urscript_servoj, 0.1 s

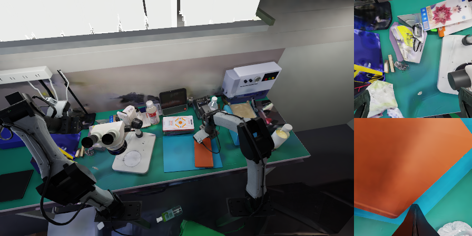R joints 23 118 82 -46 5 -104, 386 -161 28, 18 -2 -98, 79 59 13, 0. L joints 41 89 110 -87 18 37, 273 482 315, 49 2 -87, 1 -100 -2, 98. Camera -129 21 862, 62 0 -78, -3 -100 -2
servoj([0.4046, 2.0509, 1.4360, -0.8001, 0.0842, -1.8077]) # right
rq_move(255) # right
servoj([0.7196, 1.5611, 1.9250, -1.5237, 0.3111, 0.6472]) # left
rq_move(1) # left

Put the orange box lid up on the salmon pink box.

servoj([0.4331, 1.9746, 1.3121, -0.8812, 0.0337, -1.8244]) # right
rq_move(0) # left
